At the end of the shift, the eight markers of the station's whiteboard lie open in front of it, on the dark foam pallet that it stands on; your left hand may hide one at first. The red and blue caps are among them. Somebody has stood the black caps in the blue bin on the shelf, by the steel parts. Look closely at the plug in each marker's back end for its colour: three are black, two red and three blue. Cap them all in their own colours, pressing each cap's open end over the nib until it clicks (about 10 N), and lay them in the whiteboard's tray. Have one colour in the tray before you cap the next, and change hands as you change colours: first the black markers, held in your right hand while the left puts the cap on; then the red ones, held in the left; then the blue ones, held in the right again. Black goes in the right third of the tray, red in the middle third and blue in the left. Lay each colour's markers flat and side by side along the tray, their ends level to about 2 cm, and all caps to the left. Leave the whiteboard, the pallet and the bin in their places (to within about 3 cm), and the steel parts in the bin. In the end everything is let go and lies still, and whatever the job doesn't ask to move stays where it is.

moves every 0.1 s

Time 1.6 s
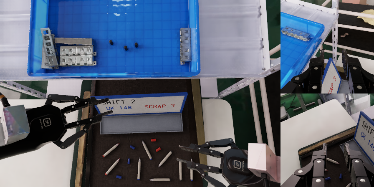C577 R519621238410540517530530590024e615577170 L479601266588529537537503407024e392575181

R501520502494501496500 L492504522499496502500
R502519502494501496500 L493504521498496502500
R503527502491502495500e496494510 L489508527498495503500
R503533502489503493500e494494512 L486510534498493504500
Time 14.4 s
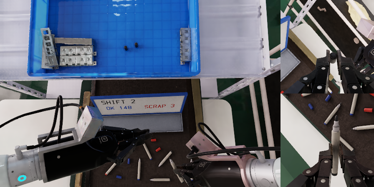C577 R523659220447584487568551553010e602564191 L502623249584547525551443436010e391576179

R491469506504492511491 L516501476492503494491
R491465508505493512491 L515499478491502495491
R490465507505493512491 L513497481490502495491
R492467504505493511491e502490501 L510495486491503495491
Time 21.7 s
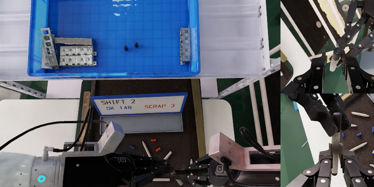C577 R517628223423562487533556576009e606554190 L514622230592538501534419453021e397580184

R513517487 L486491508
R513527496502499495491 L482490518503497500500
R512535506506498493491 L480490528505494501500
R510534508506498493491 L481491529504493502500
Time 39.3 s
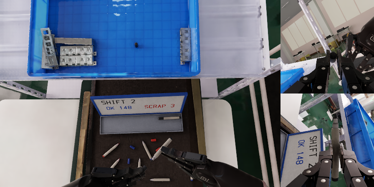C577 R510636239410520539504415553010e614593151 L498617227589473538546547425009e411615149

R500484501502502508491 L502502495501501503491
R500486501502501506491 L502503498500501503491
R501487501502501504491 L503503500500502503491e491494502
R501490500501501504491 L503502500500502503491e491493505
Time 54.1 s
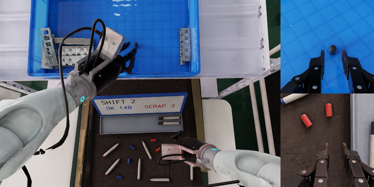C577 R523700240463592513499485599018e591572197 L489634319539558571584509447024e415564205

R497508460498499503500
R499505477
R498503477498498502500
R497503471496499503500
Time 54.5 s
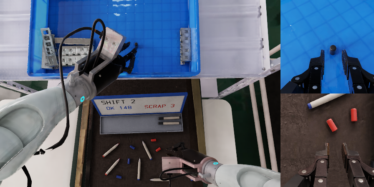C577 R522702229460591510497488599018e595573193 L489634319539558571584509447024e415564205

R497505460494499504500
R498503475496499502500
R499502476496499503500
R498501469495498505500
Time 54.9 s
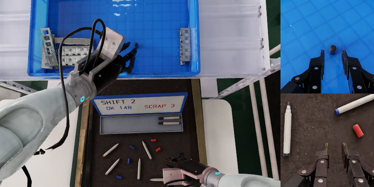C577 R520703217455589504495493600018e599575189 L489634319539558571584509447024e415564205

R500502469494500505500
R500500475495501505500
R499499477496500505500
R501501475496500504500
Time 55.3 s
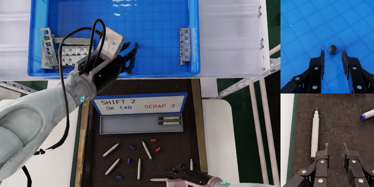C577 R520704207449586498494498600018e603578184 L489634319539558571584509447024e415564205

R500501478497501504500
R499500487498501503500
R498502491
R497503493499501502500
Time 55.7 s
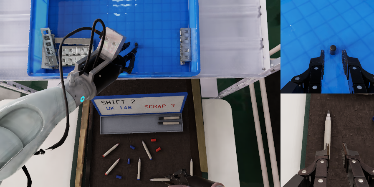C577 R519704202446584497494500600018e606580180 L489634319539558571584509447024e415564205

R497504492499502502500e504509490
R498505494499503502500
R497505496
R497505497500502501500
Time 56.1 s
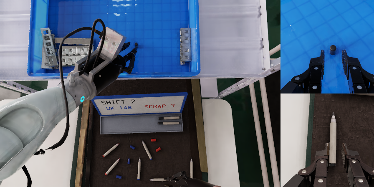C577 R518706200444583498497500600018e606584177 L489634319539558571584509447024e415564205

R496505499
R495505498500502501500
R495505499
R496505499500502501500
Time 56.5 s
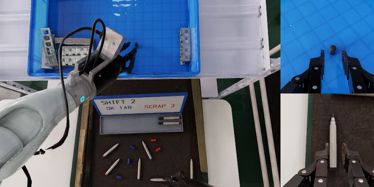C577 R517708200443582500499500600018e606585176 L489634319539558571584509447024e415564205

R497504499
R498503498
R498501500
R498500500
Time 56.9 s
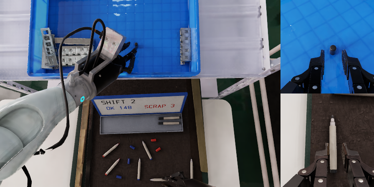C577 R516709200443582500500500600018e606586175 L489634319539558571584509447024e415564205

hold
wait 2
R499500499499500501506 L499499497501496499500
R499500499499500501506 L499498494502492498500
R499504498499500500505 L502502491502492498500
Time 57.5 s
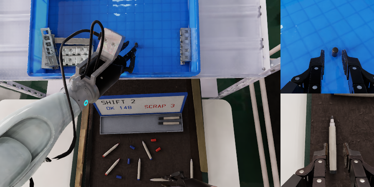C577 R516709200442581500500500600022e605587175 L488632319534556576589508455024e415567204

R498508497 L502507492501492498500
R496511498 L505512500500495499500
R495509499 L509512505
R494506501 L507509508
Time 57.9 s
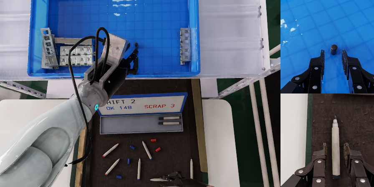C577 R514712199442582499499501600023e603589175 L489635320530555578591507460024e418572204

R495506501 L505506508
R496505500 L504505506
R496504500 L503505506
R497504501 L503505506
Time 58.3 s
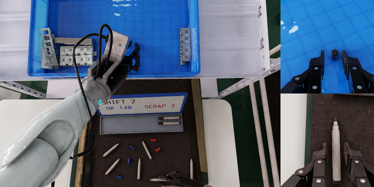C577 R513714199442582499500501600023e602591176 L490637322530555578591507460024e421573205

R497504501 L504505505
R498503500 L504504504
R498502500 L502502502
hold
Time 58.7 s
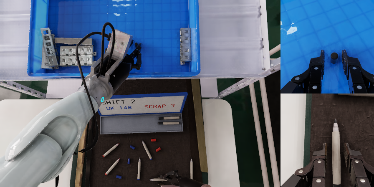C577 R512715199442582499500501600023e601592176 L491638324530555578591507460024e423574206

hold
hold
hold
hold
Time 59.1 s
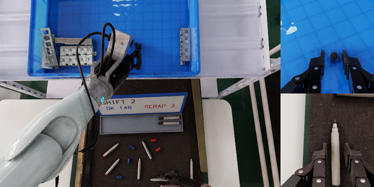C577 R512715199442581499499501600023e601592176 L491638324530555578591507460024e423574206

hold
R501500500500499500476 L500500500500500500476
R501501500500499500476 L500501500500500500476
R501501498500500500485 L500501500500500500486
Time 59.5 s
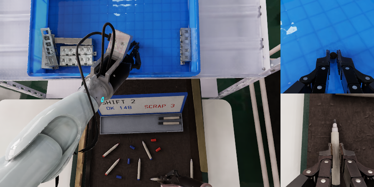C577 R512715200442581499499500600009e601592176 L491638324530555578591507460010e423573206

R500501497500500500491 L500501500500500500491
R500495497500500500491 L500493499500500500491
R501489498500500500491 L500484499500500500491
R500476504500501503491 L500467492502503497491
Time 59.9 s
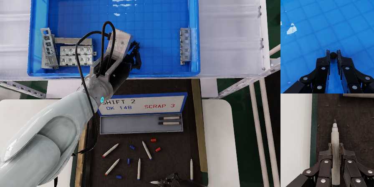C577 R512713198442581498499502600009e603590175 L492635322531555577591506459010e421572205

R499465511499504506491 L498454487503505493491
R500462511498507508491 L494462478503507489491
R500462512497507510491 L492473472503510487491
R500477508498505507491 L489490480502506492491
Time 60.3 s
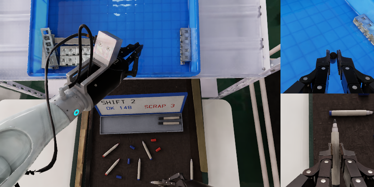C577 R512700201433574501506505600009e609587171 L494622313548547574585495448010e407569198

R500478509497506506491 L485494481502504492491
R500473509497506507491 L497493470502509490491
R501475512498505507491 L492495474501506491491
R501479509498505506491 L488492476502505491491e480519471
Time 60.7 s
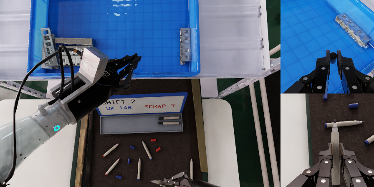C577 R512691203427568502512510599009e612586167 L494619303561539569578489438010e398570189

R500477509497505507491 L490495470501505490491
R500474510498505508491 L494504459498507489491e488540463
R501474511497505508491 L496512455496508490491
R501474510497505507491 L497515457495508492491
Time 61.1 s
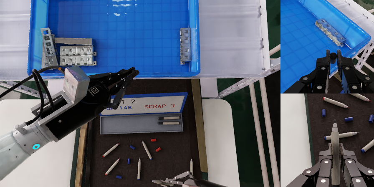C577 R512681206421561504517516597009e613585164 L493615289573529562568480429010e394581178

R501474511497505507491 L499511459495509493491
R500484507498503505491 L498507475497505496491
R501483508498503505491 L499504476497506496491
R500477509498504507491 L502499469497509494491
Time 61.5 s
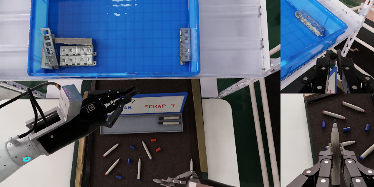C577 R512674208416554506520521596009e614585163 L493616277581525553558472423009e393586174

R500474511498504507491 L502499466496510493491
R501475509497504507491 L504501465496511494491
R501472510496504508491 L506499463496511494491
R502474511497504508491 L507496466496511494491
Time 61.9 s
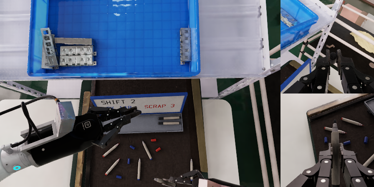C577 R513664210411546508523528593010e615584163 L494616262590521538543464417009e394587174

R501473511497504508491 L507495466495511495491
R500471511496504509491 L509495466494511495491
R500474510496503508491 L508494470495509495491
R500471511496503509491 L508494473494508496491
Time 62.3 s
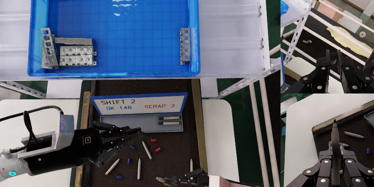C577 R513656213408537509523536590010e614585163 L497615250595517525530456416009e396587177

R500463513496504510491 L508494472492507497491
R501459515495505512491 L507493475492505498491
R502460514495504512491 L504494477492503500491
R500463514494503511491 L502497482492502501491
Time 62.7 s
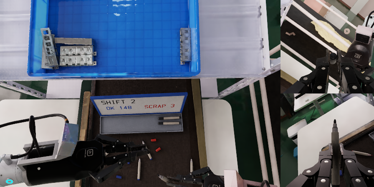C577 R514641217403522512521548585010e613586165 L500613239597518515523444421009e395586176

R498465514495503510491 L501499487493501501491
R498474512498502508491 L501500493495500501491
R495481511498502507491 L501500496496500501491
R493484511497502506491 L501501497495500501491
